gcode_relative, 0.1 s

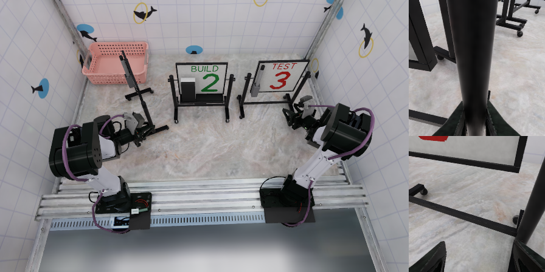R 364 -376 78, 87 41 -28, 42 -91 -2, 59. L 293 216 81, 57 -78 -26, -81 -59 0, 16. Camera -200 29 881, 48 -3 -88, -4 -100 2

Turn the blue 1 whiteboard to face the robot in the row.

T1 G91 G1 X0.0 Y0.0 Z0.0 A0.0 B0.0 C0.0 S58.4
T2 G91 G1 X6.9 Y0.4 Z-0.7 A0.0 B0.1 C3.9 S0.0
